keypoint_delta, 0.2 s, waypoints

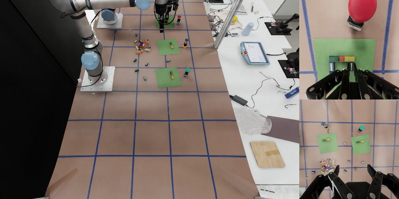R 79 673 894, 9 100 -4, 0 -4 -100, 87. L 173 1014 1459, 0 100 0, -4 0 -100, 15. Camera 1033, 0 88 47, 100 0 0

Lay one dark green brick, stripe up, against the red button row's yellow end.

R539520512475497464510502548 L499495500499500488500500512
